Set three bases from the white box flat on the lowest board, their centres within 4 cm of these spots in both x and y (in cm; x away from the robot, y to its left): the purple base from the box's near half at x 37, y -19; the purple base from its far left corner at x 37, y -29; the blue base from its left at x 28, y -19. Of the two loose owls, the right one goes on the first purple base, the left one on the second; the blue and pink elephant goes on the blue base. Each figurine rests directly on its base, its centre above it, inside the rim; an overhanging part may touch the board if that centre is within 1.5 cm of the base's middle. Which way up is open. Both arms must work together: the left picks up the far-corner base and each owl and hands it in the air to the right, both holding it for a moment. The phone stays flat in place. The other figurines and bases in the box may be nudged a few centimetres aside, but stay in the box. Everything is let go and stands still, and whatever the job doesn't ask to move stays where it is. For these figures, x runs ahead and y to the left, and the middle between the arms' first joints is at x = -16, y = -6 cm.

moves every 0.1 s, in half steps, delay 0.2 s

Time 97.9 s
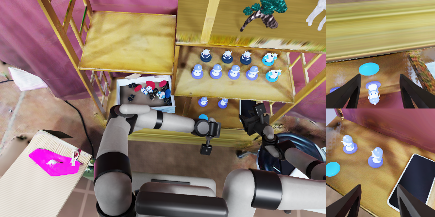C566 R591755358464553577590499543047e612665265 L542767343487592537404479517050e465681323

L444488505501516506500e467452495
L449488508501516506500
L445486509500524502500
L441488509500520504500
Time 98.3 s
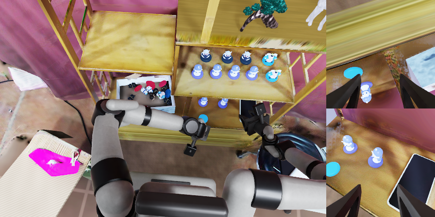C566 R591755358464553577590499543047e612665265 L533765343488591539408476530050e458672322

L433486520502518504500
L435484512500526504500
L435488510500522504500
L434486524502520504500
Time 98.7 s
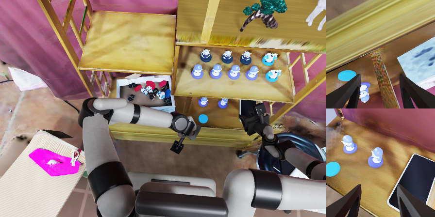C566 R591755358464553577590499543047e612665265 L521762345494591540415474546050e450665319

L436486522502526504500
L436486523502522506500
L447488537502520506500
L456488550502522504500e479490488
